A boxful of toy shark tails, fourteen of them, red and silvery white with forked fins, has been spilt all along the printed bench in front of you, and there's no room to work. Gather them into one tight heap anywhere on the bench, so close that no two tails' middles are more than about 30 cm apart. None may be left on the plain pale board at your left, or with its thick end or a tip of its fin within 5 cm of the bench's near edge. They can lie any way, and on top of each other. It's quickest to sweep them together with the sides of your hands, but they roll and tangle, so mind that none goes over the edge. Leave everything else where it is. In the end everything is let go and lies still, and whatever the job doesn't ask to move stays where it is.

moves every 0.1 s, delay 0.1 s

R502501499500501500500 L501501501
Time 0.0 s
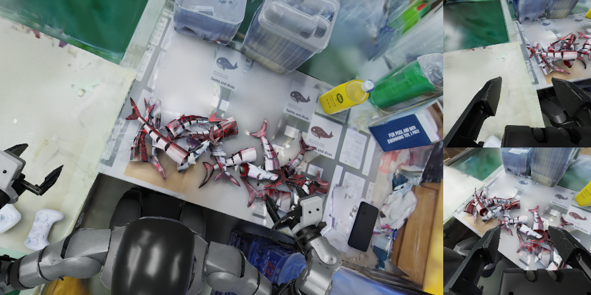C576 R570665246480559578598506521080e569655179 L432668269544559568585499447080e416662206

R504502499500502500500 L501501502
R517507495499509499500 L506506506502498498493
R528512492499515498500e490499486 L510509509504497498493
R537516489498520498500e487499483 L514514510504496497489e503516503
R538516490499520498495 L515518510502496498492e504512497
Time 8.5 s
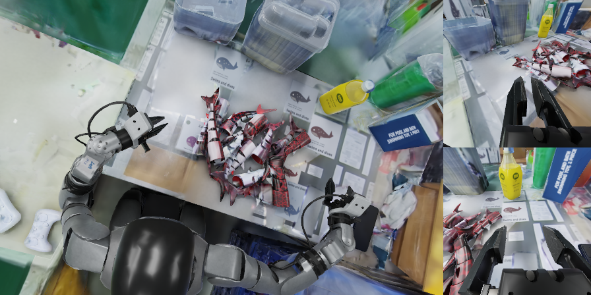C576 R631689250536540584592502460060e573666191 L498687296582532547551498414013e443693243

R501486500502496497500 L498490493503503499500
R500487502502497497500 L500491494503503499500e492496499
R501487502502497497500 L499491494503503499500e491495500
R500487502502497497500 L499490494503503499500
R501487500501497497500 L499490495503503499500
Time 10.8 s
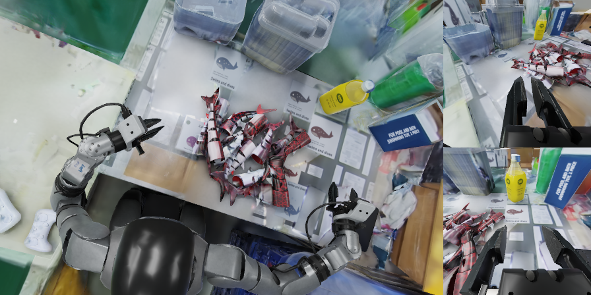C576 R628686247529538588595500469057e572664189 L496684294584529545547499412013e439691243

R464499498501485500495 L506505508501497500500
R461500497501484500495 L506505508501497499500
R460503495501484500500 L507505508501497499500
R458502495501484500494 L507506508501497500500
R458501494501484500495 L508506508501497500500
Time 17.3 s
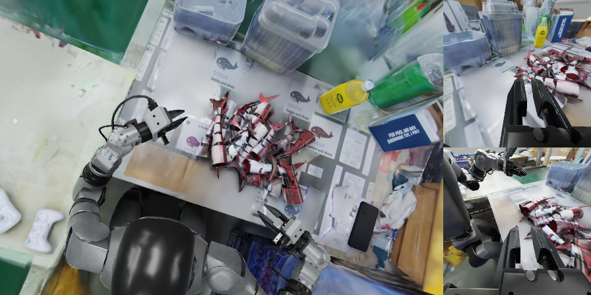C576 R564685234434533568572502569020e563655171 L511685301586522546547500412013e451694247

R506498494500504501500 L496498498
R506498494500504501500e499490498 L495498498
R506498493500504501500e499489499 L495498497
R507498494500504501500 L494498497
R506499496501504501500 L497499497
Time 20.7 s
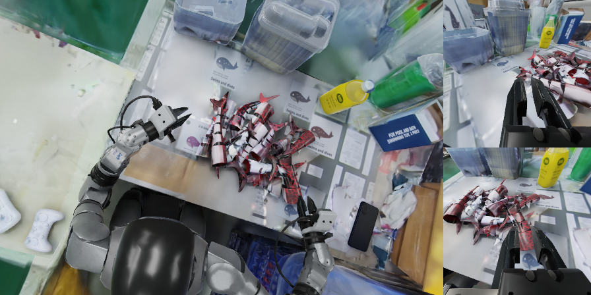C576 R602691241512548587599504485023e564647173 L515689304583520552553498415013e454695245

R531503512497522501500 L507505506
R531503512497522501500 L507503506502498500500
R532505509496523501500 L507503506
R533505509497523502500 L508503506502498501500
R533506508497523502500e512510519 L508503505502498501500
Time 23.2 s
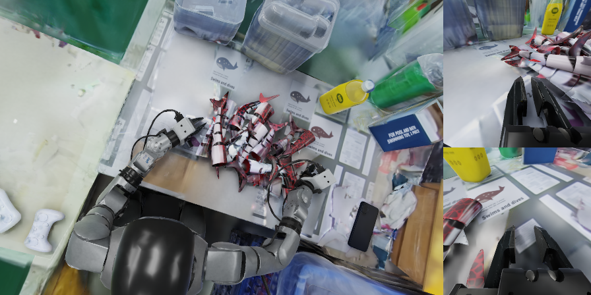C576 R631720263569548554559506420031e572675205 L530717304583519552554499416013e465699240

R484499531502489496500 L524502484498509505500
R488497522501491496500 L518501487498508506500
R489494520501491496500 L516500489499509506500
R495486511501492497500 L506488495499508505500
R502477498501494498500 L495477502501506502500
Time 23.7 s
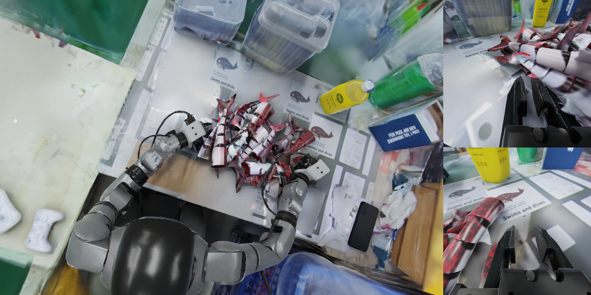C576 R627720272564544563568505427031e571676208 L537718300586528543545499411013e467697242

R508460493501496498500 L487461506501503501500
R510445498503497498500 L486448508
R509439502504497498500e509474485 L482443504
R508441499504498499500e507475487 L476446500
R509448494504499498500 L471458494500500499500
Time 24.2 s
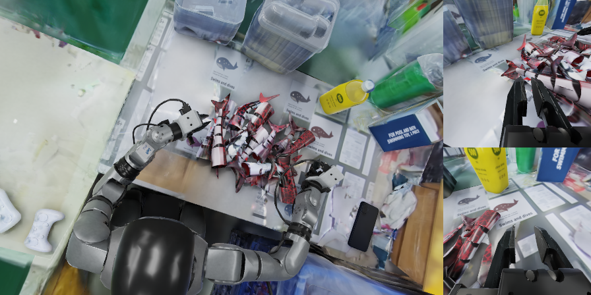C576 R630706265561545565571505429031e575667200 L529699303586530541542501409013e462695247

R510451492505498496500 L468467491
R509460492505498496500 L469475489500499499500
R506467499505497496500 L478483492
R505470501505498496500 L482486493
R504474499504498497500 L483489495
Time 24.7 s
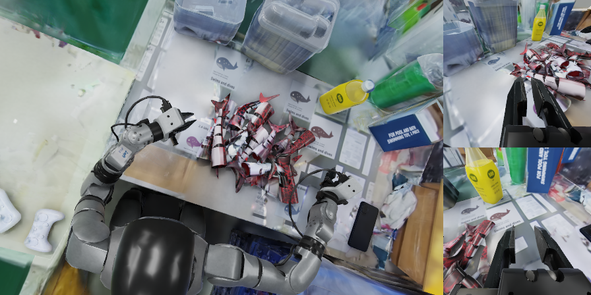C576 R635695258563543565570505429031e575661194 L518690300586529542544500410013e455693249

R505475497503498497500 L482490495
R504476500503497497500 L486491495
R503479502503498497500 L488492496500499500500
R503482502502498497500 L490494497
R503484502502499497500 L492496498
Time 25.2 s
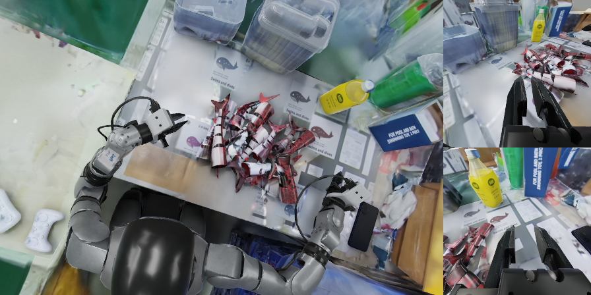C576 R636690255563541566571506429031e575658192 L511686298586529542544500410013e452693248

R502484503502498497500 L493497499
R502486504502499497500 L495498499
R502487504502499497500 L495498499
R502487503501499497500 L494498499
R502486502501499497500 L494498499
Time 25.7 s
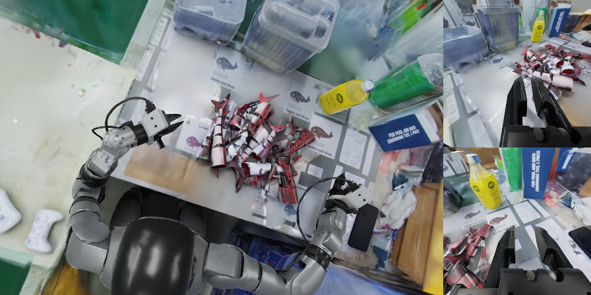C576 R637688253563540567571506429031e575657191 L509684298586529542544500410013e451693248

R501487503501498497500 L496499500
R500488506502498498500 L498500500
R500490507501498498500
R501490507
R500490507501499497500
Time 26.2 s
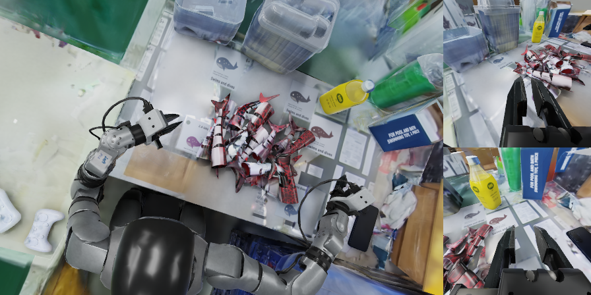C576 R637687252563540567571506430031e575657190 L508684297586529542544500410013e450692248

R500491507501499497500
R500493505
R500495503
R500497501
R500498501
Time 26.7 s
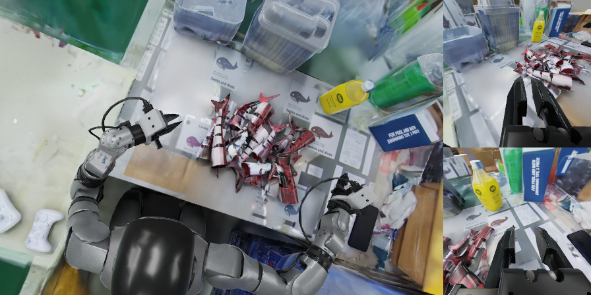C576 R637685254563538568572506430031e575656191 L508684297586529542544500410013e450692248

hold
hold
hold
R500500500500500500540 L500500500500500500540
R500500500500500500540 L500500500500500500540
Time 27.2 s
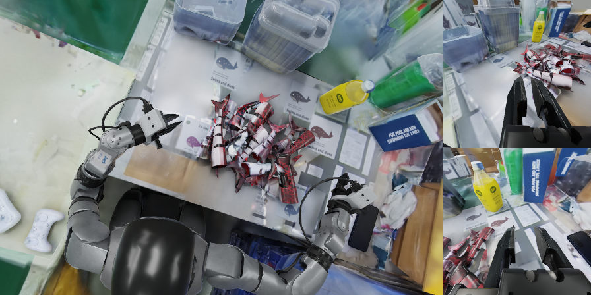C576 R637685254563537568572505431038e575656191 L508684297586529542544500410020e450692248

R500500500500500501536 L499500500500500500540
R500500500500500501517 L500500500500500500534
R500500500500500500507 L500500500500500500522
L500500500500500499509
hold
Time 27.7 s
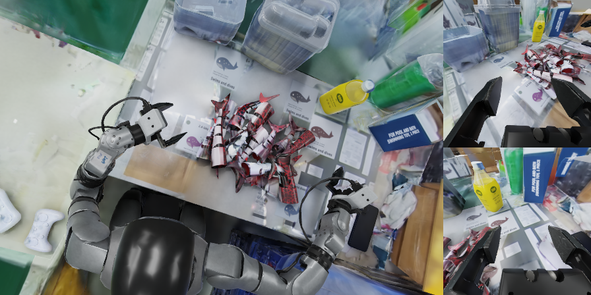C576 R637685254563538568572505431079e575656191 L507684297586529542544500410079e450692248

hold
hold
hold
hold
hold
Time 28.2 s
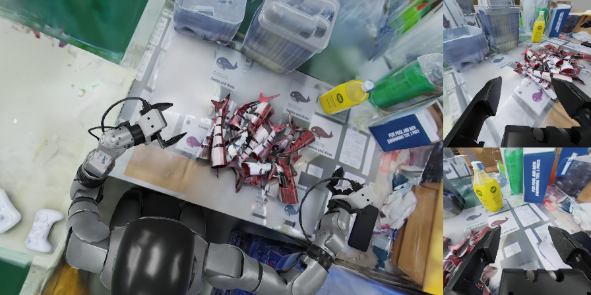C576 R637685254563538568572505431079e575656191 L507684297586528542544500410079e449692248

hold
hold
hold
hold
hold
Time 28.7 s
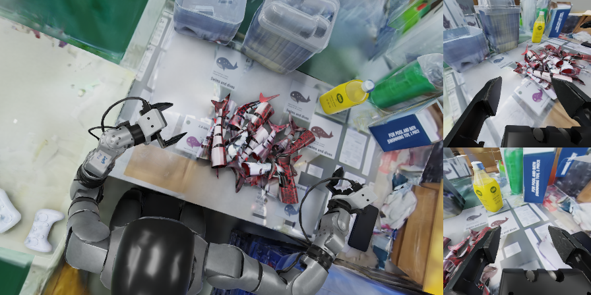C576 R637685254563537568572505431079e575656191 L507684297586528543544499410079e449692248

hold
hold
hold
hold
hold
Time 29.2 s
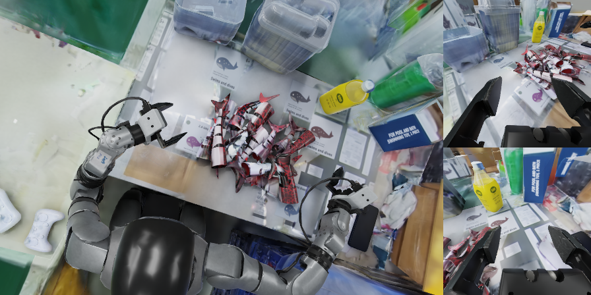C576 R637685254563537568572505431079e575656191 L507684297586528542544499410079e449692248

done
